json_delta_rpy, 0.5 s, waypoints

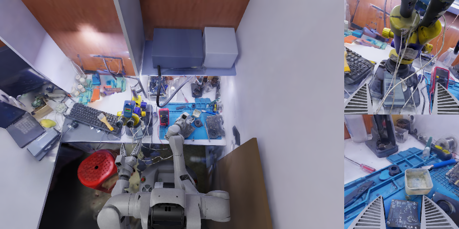R 615 -144 33, 65 -41 -64, -53 -85 0, 72. L 342 258 177, 93 0 -37, 13 -94 32, 119. Camera 58 -6 1338, 40 0 -92, 4 -100 1

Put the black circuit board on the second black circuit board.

{"right": {"position": {"x": 0.5, "y": -2.3, "z": -11.9}, "rotation": {"roll": 0.2, "pitch": 0.1, "yaw": -0.2}}}
